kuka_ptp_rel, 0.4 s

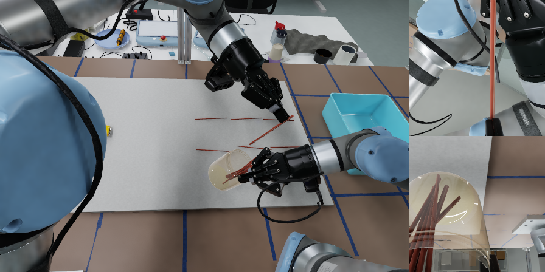R joints 60 -110 144 -82 -41 39, 289 -151 169, -1 87 -50, -100 -1 1, 4. L joints -118 -121 -62 -138 33 -55, 331 -199 358, -77 -53 -35, 63 -69 -35, 2. Camera 4 2 711, 61 -9 -79, -5 -100 7

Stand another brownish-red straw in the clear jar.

R: GRIP(0.0)
L: PTP_REL {A1 1.94, A2 -1.68, A3 -6.66, A4 3.01, A5 -0.49, A6 7.83}
L: GRIP(0.4)
